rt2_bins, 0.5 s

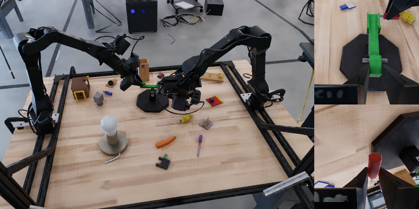R 67 -93 68, 56 14 -82, 19 94 29, 13. L 136 51 111, -12 -69 -72, -99 17 0, 16. Camera -659 95 726, 72 -11 -69, -15 -99 0

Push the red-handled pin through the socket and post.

0 119 149 127 134 128 130 255 128 128 128 128 128 128 255
